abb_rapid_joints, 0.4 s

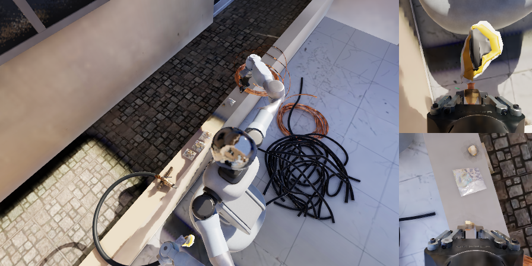R joints -139 -6 94 47 16 23 -80, 316 -743 65, 3 12 -99, 96 -29 0, 16. L joints 148 -57 -81 -130 38 -17 59, 22 452 -48, 0 1 -100, -98 20 0, 26. Camera -61 317 1385, 28 -37 -89, -80 -61 0
T_ROB_R: MoveAbsJ [-139.2,-5.8,93.9,46.9,15.7,23.3,-79.8], vmax, fine, tool0;
T_ROB_R: g_MoveTo 16.2;
T_ROB_L: MoveAbsJ [147.5,-57.0,-80.8,-130.2,38.1,-17.4,59.4], vmax, fine, tool0;
T_ROB_L: g_MoveTo 25.7;

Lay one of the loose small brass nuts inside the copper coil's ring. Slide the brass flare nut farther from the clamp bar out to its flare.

T_ROB_R: g_MoveTo 0.0;
T_ROB_L: MoveAbsJ [147.5,-57.6,-78.5,-131.6,39.9,-15.9,59.2], vmax, fine, tool0;
T_ROB_L: g_MoveTo 0.0;
